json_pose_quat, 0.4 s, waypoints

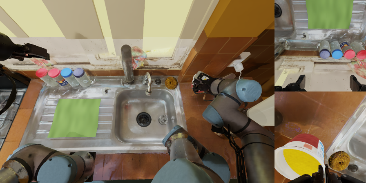R 414 -353 162, 56 8 -82, -37 91 -17, 5. L 379 359 434, 48 0 -87, 0 100 0, 87. Camera 69 -1 770, 44 -1 -90, -2 -100 0
{"right": {"position": [0.414, -0.353, 0.162], "rotation": [0.297, -0.208, 0.932, -0.024], "gripper": 0.005}, "left": {"position": [0.379, 0.359, 0.434], "rotation": [0.250, 0.001, 0.968, -0.001], "gripper": 0.087}}

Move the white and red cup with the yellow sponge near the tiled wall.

{"right": {"position": [0.418, -0.342, 0.077], "rotation": [0.296, -0.217, 0.930, -0.026], "gripper": 0.000}}
